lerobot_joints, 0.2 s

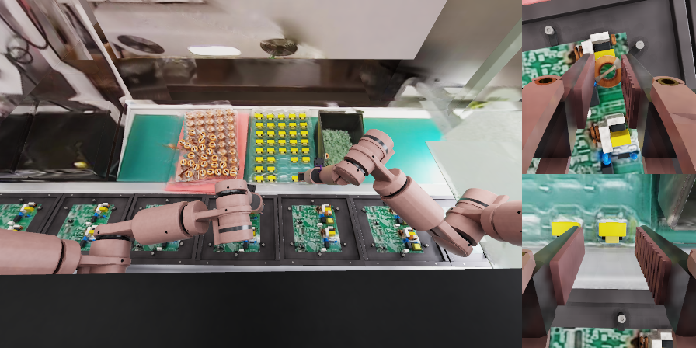R joints -65 89 59 -104 -3 95 47, 484 -171 76, 53 1 -85, 0 -100 -1, 36. L joints -109 -120 158 -82 11 102 -71, 377 25 63, 33 -7 -94, -21 -98 0, 18. Torso joints 143. Base. Head 0 56. Camera 63 -1 711, 57 0 -82, -1 -100 0
{"right_j1.pos": -65.1, "right_j2.pos": 88.9, "right_j3.pos": 59.0, "right_j4.pos": -103.7, "right_j5.pos": -2.9, "right_j6.pos": 95.3, "right_j7.pos": 47.4, "right_grip.pos": 44, "left_j1.pos": -109.4, "left_j2.pos": -119.9, "left_j3.pos": 157.9, "left_j4.pos": -82.4, "left_j5.pos": 11.0, "left_j6.pos": 101.7, "left_j7.pos": -71.3, "left_grip.pos": 23, "t1.pos": 143.4, "forward.pos": 0.0, "left.pos": 0.0, "turn_left.pos": 0.0, "pan.pos": 0.0, "tilt.pos": 55.9}

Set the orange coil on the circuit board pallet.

{"right_j1.pos": -65.3, "right_j2.pos": 88.7, "right_j3.pos": 59.2, "right_j4.pos": -101.5, "right_j5.pos": -2.9, "right_j6.pos": 92.8, "right_j7.pos": 47.3, "right_grip.pos": 46, "left_j1.pos": -108.9, "left_j2.pos": -119.6, "left_j3.pos": 158.2, "left_j4.pos": -81.5, "left_j5.pos": 11.2, "left_j6.pos": 100.4, "left_j7.pos": -71.6, "left_grip.pos": 7, "t1.pos": 143.4, "forward.pos": -0.1, "left.pos": 0.0, "turn_left.pos": 0.0, "pan.pos": 0.0, "tilt.pos": 55.9}
